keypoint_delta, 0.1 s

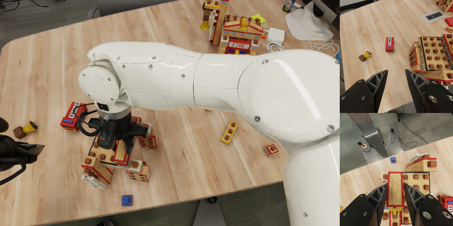R -130 550 219, -5 97 -25, -98 0 19, 31. L -361 520 206, 10 86 50, 98 0 -18, 41. Camera 744, 0 86 51, 100 0 0

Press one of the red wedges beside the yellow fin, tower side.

R501501501469501505531501493 L500500500504499499495499501
